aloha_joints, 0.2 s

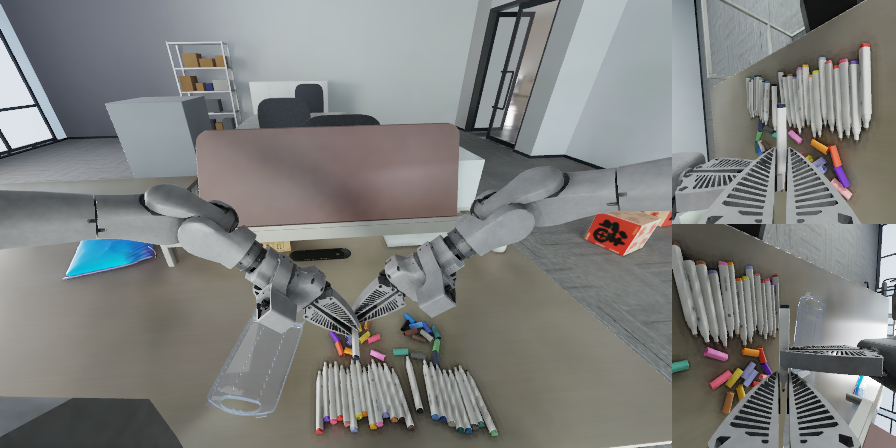R joints 15 -61 -122 -106 -25 40 12, 169 -13 108, 0 71 -71, 0 71 71, 10. L joints -1 68 106 -114 26 -40 -21, 139 4 105, -1 -71 -71, 1 71 -71, 12. Base. Camera -240 25 568, 87 2 -50, 1 -100 -1
[-0.009, 1.179, 1.842, -1.987, 0.457, -0.698, -0.375, 0.10, 0.261, -1.065, -2.136, -1.855, -0.445, 0.703, 0.208, 0.09, 0.000, 0.000, 0.000]

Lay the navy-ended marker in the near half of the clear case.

[-0.009, 1.178, 1.842, -1.985, 0.459, -0.698, -0.374, 0.00, 0.260, -1.066, -2.135, -1.856, -0.443, 0.699, 0.207, 0.04, 0.000, 0.000, 0.000]
